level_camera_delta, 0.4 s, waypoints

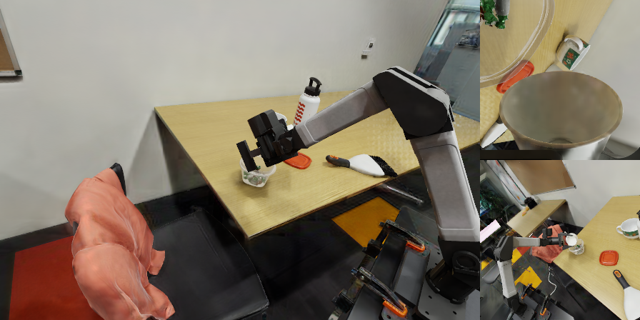R 208 350 707, 26 34 90, -50 -76 43, 68. Camera 534, 7 55 83, 99 -14 0

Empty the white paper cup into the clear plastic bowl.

R536494469512517556496
